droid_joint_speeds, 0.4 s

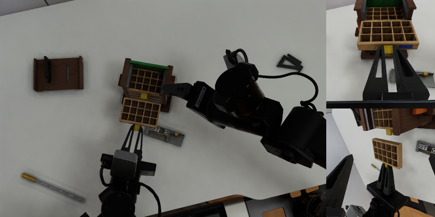R joints 40 95 -72 18 7 78, 302 -54 173, 48 57 -67, -37 -56 -74, 96. L joints -61 103 -19 -73 37 -6, 269 50 112, 89 -40 -20, -42 -91 -1, 13. Camera 160 20 839, 19 -5 -98, -24 -97 0

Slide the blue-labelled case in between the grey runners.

[0.00, 0.00, 0.00, 0.00, 0.00, 0.00, 0.00, 0.06, 0.05, -0.10, 0.05, -0.06, 0.01, 1.00]
